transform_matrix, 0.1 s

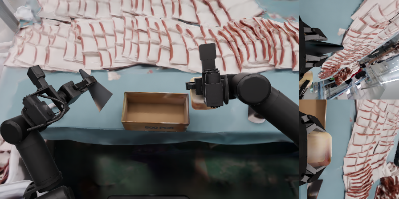R 514 -206 210, 55 -13 -83, 3 -98 18, 89. L 515 222 206, 72 -51 -48, 10 -61 79, 43. Camera 145 -1 853, 42 0 -91, 0 -100 1
right matrix: 0.837 0.026 0.547 0.514 0.117 -0.984 -0.133 -0.206 0.535 0.175 -0.827 0.210; gripper: 0.089
left matrix: 0.689 0.100 0.718 0.515 0.614 -0.606 -0.505 0.222 0.385 0.789 -0.479 0.206; gripper: 0.043

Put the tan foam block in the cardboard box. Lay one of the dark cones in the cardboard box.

right matrix: 0.839 0.027 0.543 0.514 0.113 -0.985 -0.127 -0.205 0.532 0.168 -0.830 0.208; gripper: 0.048
left matrix: 0.714 0.255 0.652 0.506 0.655 -0.572 -0.493 0.190 0.248 0.779 -0.575 0.191; gripper: 0.000
